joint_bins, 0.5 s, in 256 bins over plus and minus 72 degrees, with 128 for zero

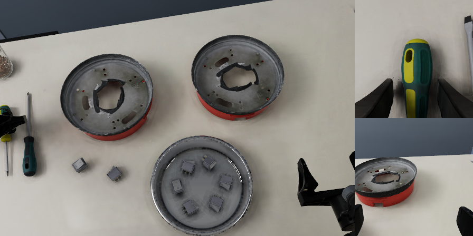R joints 0 1 0 3 19 0, 197 -303 188, 98 4 -20, 2 -100 -8, 100. L joints 25 122 -68 -28 13 38, 459 439 21, 54 7 -84, 12 -99 0, 46. Camera 14 -12 852, 43 -1 -90, -12 -99 -4

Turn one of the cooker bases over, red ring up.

128 128 128 128 128 128 255 128 128 128 127 128 129 118
